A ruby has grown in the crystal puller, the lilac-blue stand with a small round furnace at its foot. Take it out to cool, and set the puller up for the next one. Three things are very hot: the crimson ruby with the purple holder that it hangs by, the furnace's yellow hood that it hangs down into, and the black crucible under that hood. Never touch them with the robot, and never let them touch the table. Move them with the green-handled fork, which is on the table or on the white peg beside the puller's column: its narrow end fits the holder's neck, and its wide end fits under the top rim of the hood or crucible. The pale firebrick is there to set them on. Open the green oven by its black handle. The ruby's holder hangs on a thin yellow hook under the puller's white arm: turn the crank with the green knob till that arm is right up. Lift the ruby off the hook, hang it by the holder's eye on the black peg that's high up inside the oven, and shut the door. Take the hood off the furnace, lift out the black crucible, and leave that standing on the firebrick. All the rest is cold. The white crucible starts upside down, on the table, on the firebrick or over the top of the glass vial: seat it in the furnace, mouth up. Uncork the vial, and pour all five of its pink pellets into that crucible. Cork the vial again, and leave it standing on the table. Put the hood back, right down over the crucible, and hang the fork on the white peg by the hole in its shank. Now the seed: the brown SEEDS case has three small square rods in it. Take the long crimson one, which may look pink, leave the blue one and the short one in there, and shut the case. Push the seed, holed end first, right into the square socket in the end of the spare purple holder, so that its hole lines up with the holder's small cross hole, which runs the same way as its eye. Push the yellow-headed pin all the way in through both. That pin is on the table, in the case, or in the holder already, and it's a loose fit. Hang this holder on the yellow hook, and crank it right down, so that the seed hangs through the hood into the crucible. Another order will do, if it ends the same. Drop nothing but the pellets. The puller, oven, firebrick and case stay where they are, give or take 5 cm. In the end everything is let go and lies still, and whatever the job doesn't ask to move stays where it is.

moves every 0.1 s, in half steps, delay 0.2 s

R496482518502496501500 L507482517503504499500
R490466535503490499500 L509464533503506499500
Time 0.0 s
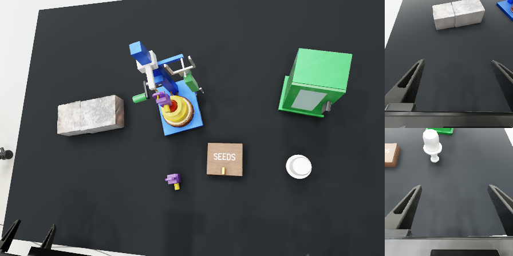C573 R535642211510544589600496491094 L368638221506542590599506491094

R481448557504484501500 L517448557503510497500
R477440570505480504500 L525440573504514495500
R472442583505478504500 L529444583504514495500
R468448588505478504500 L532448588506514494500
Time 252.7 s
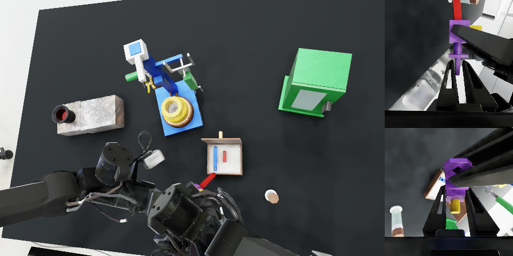C573 R467645241471589536444454569023 L462640232579557475556418490017

L499500502
L497500501
L487492506
L480484510503500499500
R497496508500508506490 L465466521507498498500
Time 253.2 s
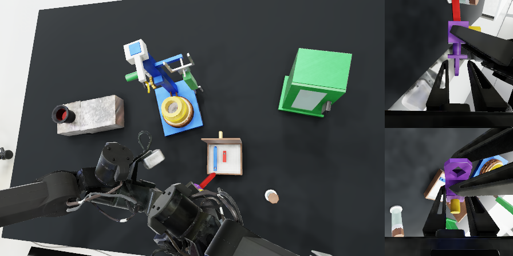C573 R467645241471589536444454569023 L462640232579557475556418490025

R495492515500516513490 L457452529511496498500
R489486530499526525490 L454432551524492494500
R486482539500532534490 L455418567535488491500
R487480548502538537490 L455406577542484490500
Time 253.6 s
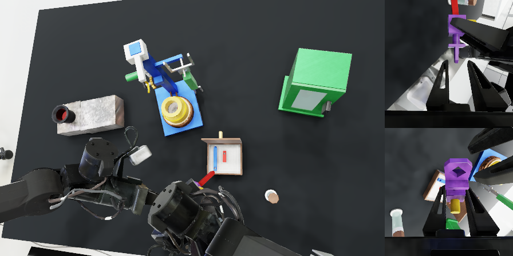C573 R465644243468587538453451573023 L456635236579558478556418486025

R487480548499540538490 L456400580545484489500
R484482550499542538490 L456400580546484489500
R484484550500542536490 L456402580546484489500
R482484549502540537490 L457408572542484490500
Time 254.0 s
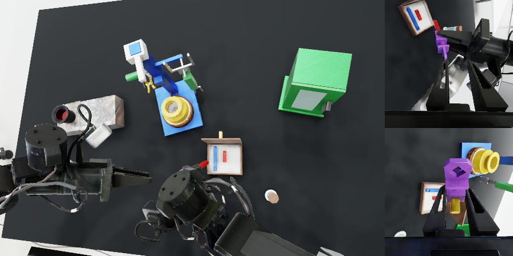C573 R462640253458577548489443582023 L448618250583555502553422467025

R482486549500538536490 L460414569539484491500
R482486549499540538490 L466426558533488491500
R482484551501540539490 L472436549529490491500
R482484549502540537490 L478454537521492495500
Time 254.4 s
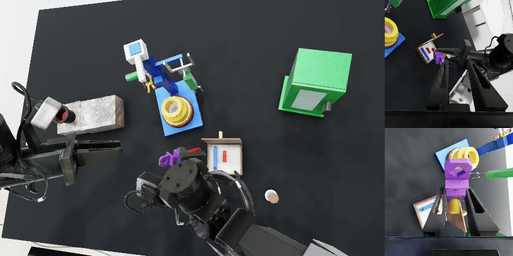C573 R459636263454564561530446579023 L441602264585547524552430451025

R482484549500540536490 L483464528517494495500
R479484548499538538490 L489476517511496498500
R476480549501538539490 L491484512507498498500
R479482548501540539490 L494490506
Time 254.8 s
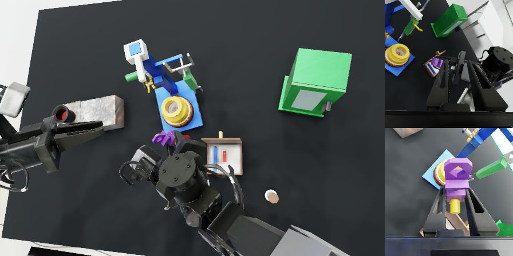C573 R456632273458552574565460565023 L437595270585540534552435444025

R477484547499538538490 L494494504
R476486542500534534490 L497496501
R477484539501532532490 L497496501
R481488529499526525490 L497496501
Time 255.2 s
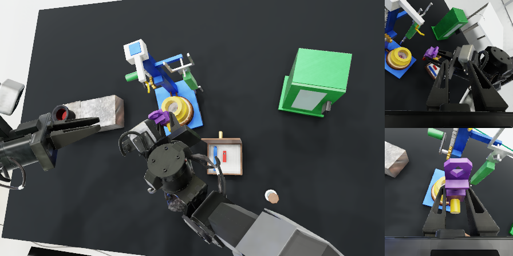C573 R453628283469542585589482542023 L437593271585539535552436444025

R483490524501520520490 L497496501
R486494514502512513490 L498496499
R489496507499506508490
R493496502
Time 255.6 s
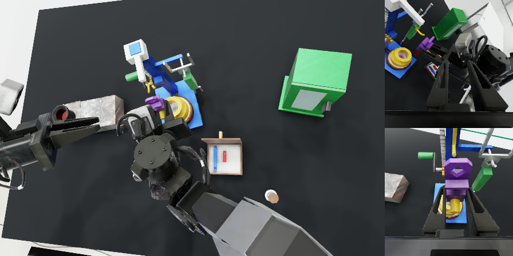C573 R451626289478538590597497525023 L437593271585539535552436443025

R494496500
R494496498
R496496499
R496496499
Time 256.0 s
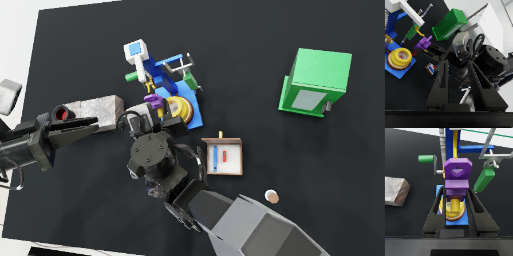C573 R450626290479538590597500523023 L436593271585538535552436443025

R496496499
R496496499
hold
hold
hold
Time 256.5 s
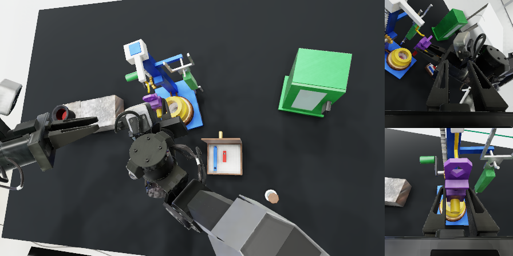C573 R450626290479537590597500523023 L436593271585538535552436443025

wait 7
R501504503
R504506508501498498490
R502506513
R502504518
R501504515
R501504515
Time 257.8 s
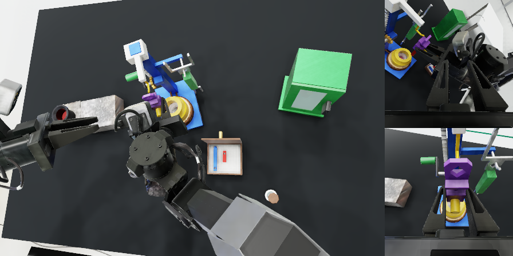C573 R449626291478537590597501524023 L436593271585538535552436443025

R498506516
R500506513
R500506513
R501508515
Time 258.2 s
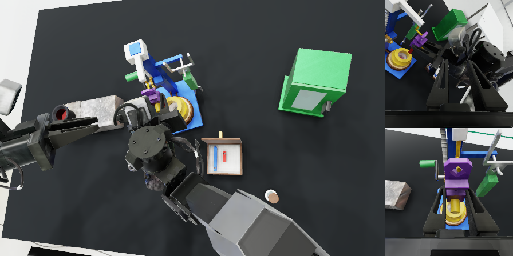C573 R449626293478537590597500524023 L436593271585538535552436443025

R501508515
R502510513
R501512509
R502516505
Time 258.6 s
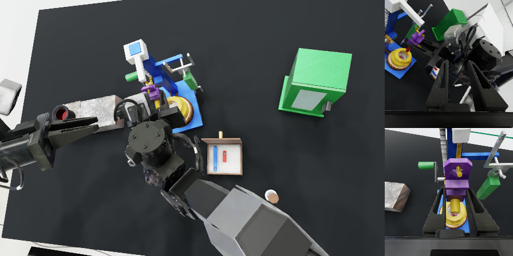C573 R448627295478537590597500524023 L436593271585538535552436443025

R504512501
R504506501
R504504501
R504506501
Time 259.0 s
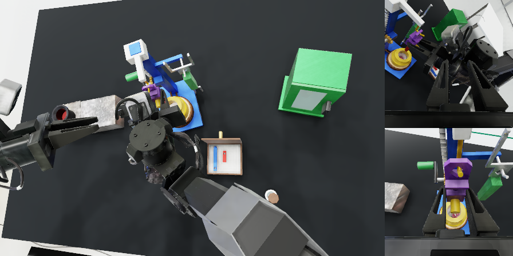C573 R448628296478537590597500523023 L436593271585538535552436443025

R502506501
R504504501
R502504501
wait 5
R500500500498502499522 L493524519511504500514
R500500500498502499523 L485546535522508499514
R500500500500500500518 L473578556526510503507
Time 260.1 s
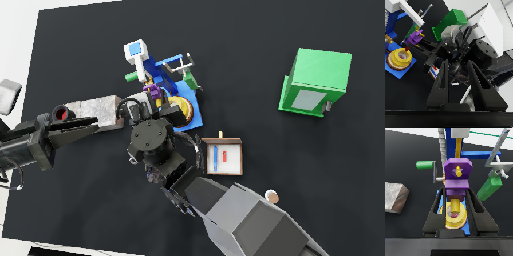C573 R448628296478537590597500523025 L436592272586537535551437441029

L469596568533512503500
R501490492 L465606579535510502500
R504486484 L463612578535512502500
R505482470 L463608578533512502500
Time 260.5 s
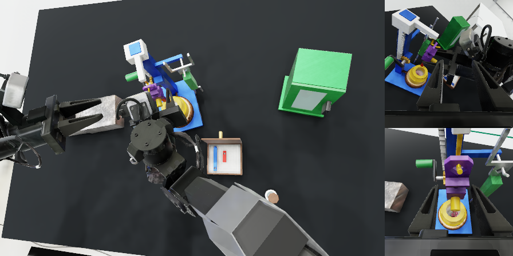C573 R448629296479538590597500523044 L432602282591525534542455422039

R508476460502498501500 L466608577533512503500
R507478462 L470600570529510502500
R507480469 L472594564525510501500
R503486480 L476580553523510502500
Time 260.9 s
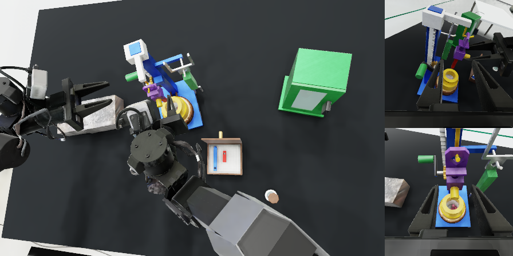C573 R450627291479538590597499523044 L426618295594515530533480408039

R500490487 L479570546519506500500
R500494494 L485554535513504500500
R499496496 L488544528510504502500
R499496497 L491530518506504500500
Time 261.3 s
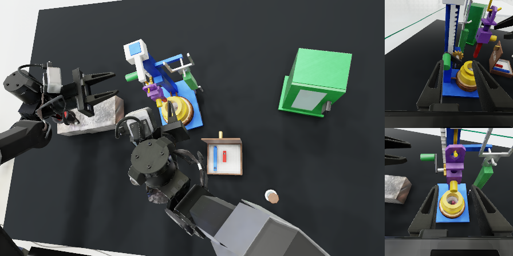C573 R450625287478537590597500524044 L423630304596510526526496404039

R499496497 L493520512
L496514505
L499508504
L499506502
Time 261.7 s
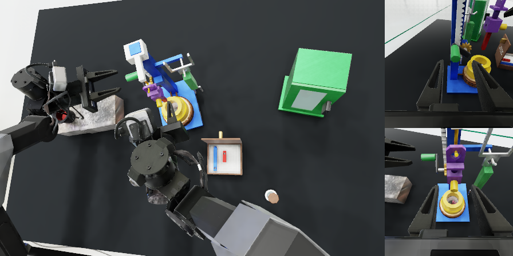C573 R450625287478537590597500524044 L421634307597509524524500403039

L497508501
L497508501
L500506500
L500504500
hold
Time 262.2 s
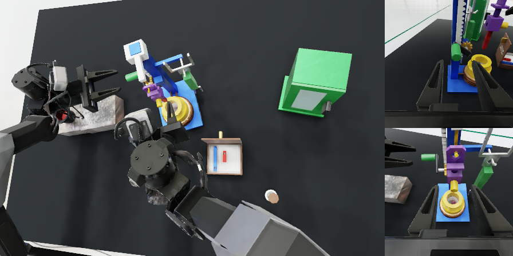C573 R450625287478537590597500524044 L421634308597509524524500403039

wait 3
L512500502
L524502504
L532504505
L532504505
L526504503
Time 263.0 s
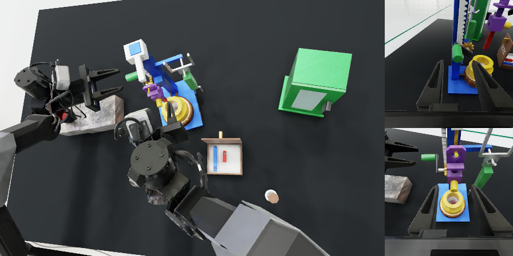C573 R450625287478537590597500524044 L423635308596509525525501403039

L518502502
L516502502
L516502502
L519502500
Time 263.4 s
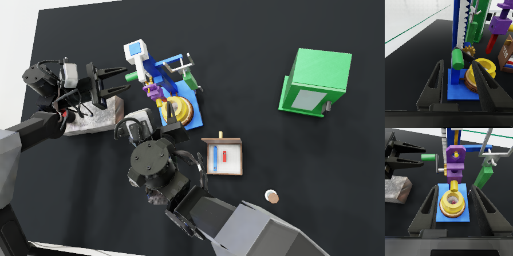C573 R450625287478537590597500524044 L427635309597509524525500403039

L517502500
L515502501
L513500500
L508500501
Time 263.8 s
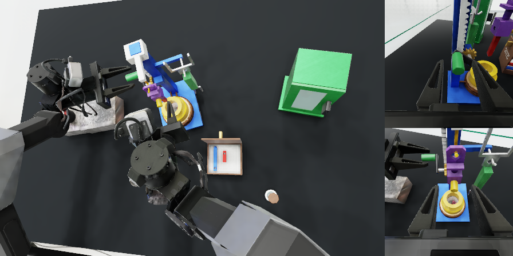C573 R450625287478537590597500524044 L430636310597509524525500403039

L506500500
hold
L503502499
hold
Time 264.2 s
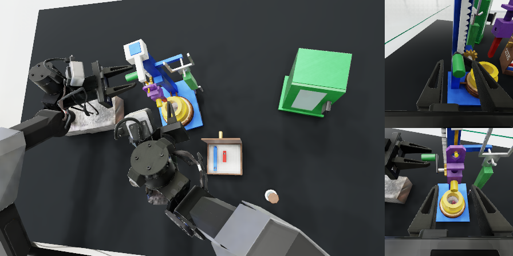C573 R450625287478537590597500524044 L431636310597509524524500403039

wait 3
L501500498500500500494
L501500498500500500494
L500498500500500500487
L500498500500500500487
L500498500500500500487
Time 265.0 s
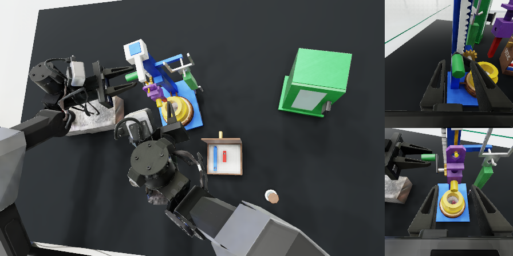C573 R450625287478537590597500524044 L431636310597509524524500403031

L500498500500500500487
L500498500500500500489
L500500500500500500491
L500500500500500500494
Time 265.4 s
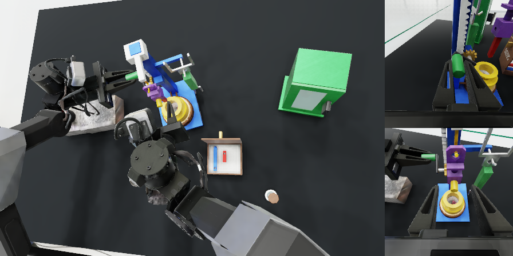C573 R450625287478537590597500524044 L431636310597509524524500403016

L500500500500500500494
L500500500500500500504
hold
hold
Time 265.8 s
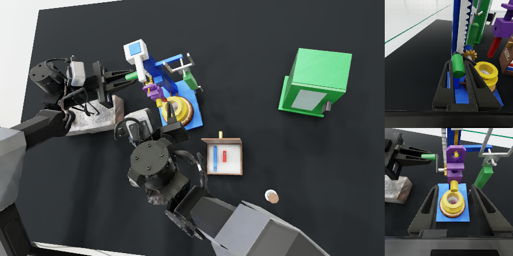C573 R450625287478537590597500524044 L431636310597509524524500403016

hold
L498518506
L496538511
L495550509
L497554503
L499544497
L502540494
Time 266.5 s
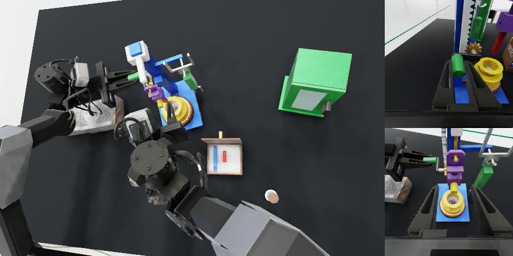C573 R450625287478537590597500524044 L431640311597508524524501403016

L504534489
L504532484
L506524479
L507518475
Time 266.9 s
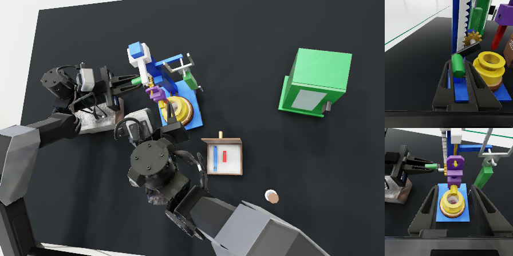C573 R450625287478537590597500524044 L431644310597508524524502403016

L508508473
L508500471
L508492471
L508484471
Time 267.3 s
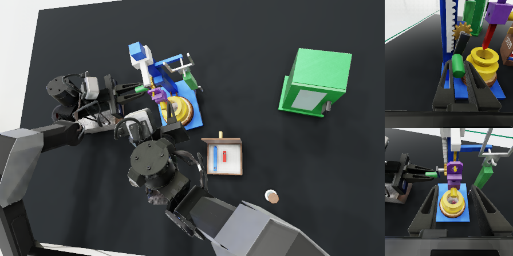C573 R450625287478537590597500524044 L432647305597508524524501403016

L507476475
L506470477
L505464481
L504460482
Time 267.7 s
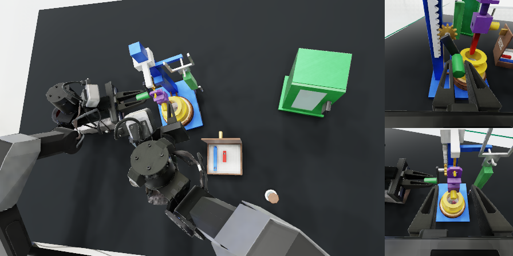C573 R450625287478537590597500524044 L433646300597510524524499403016

L504456489
L503454492
L500454500
L501454504
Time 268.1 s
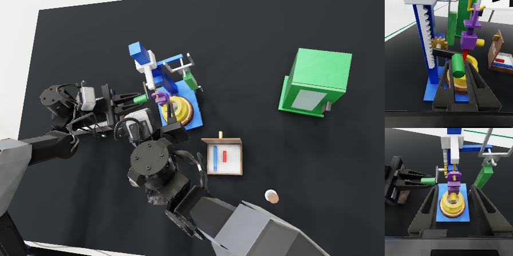C573 R450625287478537590597500524044 L434641297597510524524499403016

L497460509
L495460513
L493468519
L494474523
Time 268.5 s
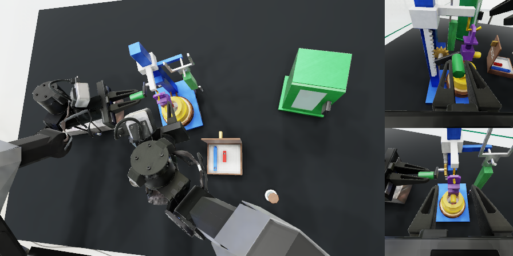C573 R450625287478537590597500524044 L434636298596511524525498403016

L492482527
L491488531
L490498533
L490504533
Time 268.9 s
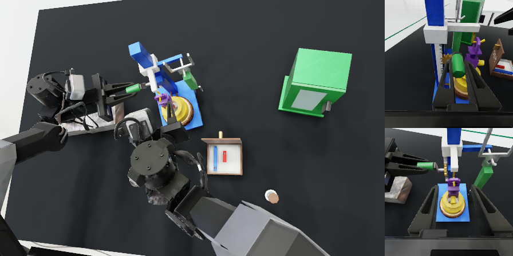C573 R450625287478537590597500524044 L433633301597510524524499403016

L491514531
L492522529
L493530525
L494534521
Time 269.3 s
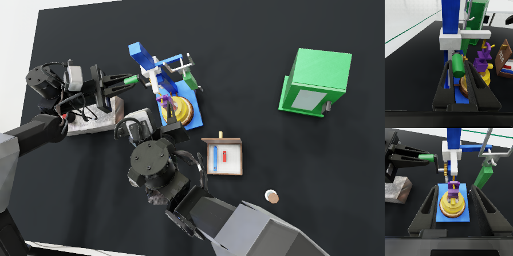C573 R450625287478537590597500524044 L432633307597509524524501403016

L497528514
L497530509
L497528508
L497528508
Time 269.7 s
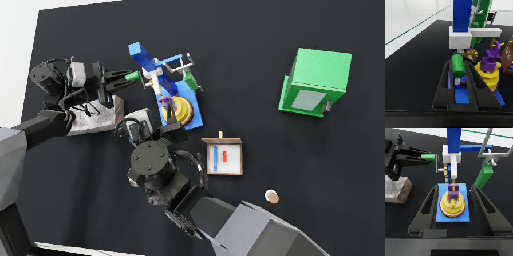C573 R450625287478537590597500524044 L431636310597508524524502403016

L499522504
L499514504
L499506502
L499502502
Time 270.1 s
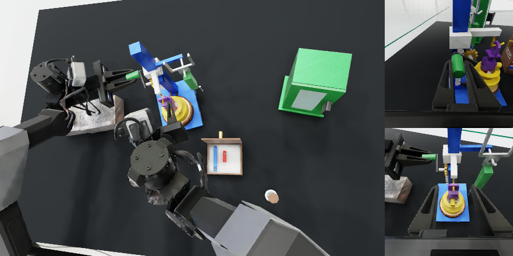C573 R450625287478537590597500524044 L431636311597507523523503403016

hold
L497502503
L497502503
L497502503
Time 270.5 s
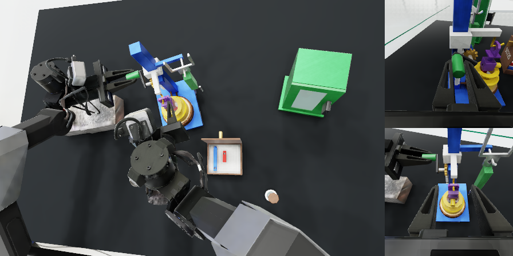C573 R450625287478537590597500524044 L431636311597508523523501403016

L497502503
L497502503
L499502504
hold
R514506497489504500477 L499502502500498500524
R527514495478508501477 L499502502500498500524
